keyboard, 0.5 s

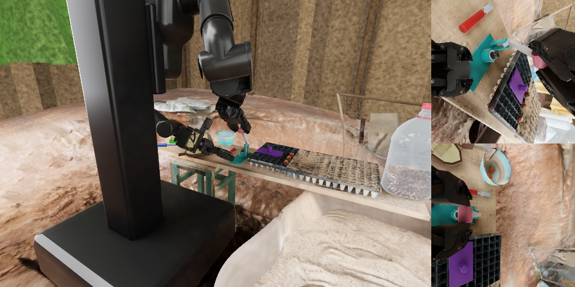R 127 297 1062, 38 68 63, 85 1 -52, 30. L 75 421 1030, 87 46 16, 18 0 -98, 0. Camera 447, 0 32 95, 100 0 0

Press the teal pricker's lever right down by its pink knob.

R> a10 f18 s19 k1 x30 L> f1
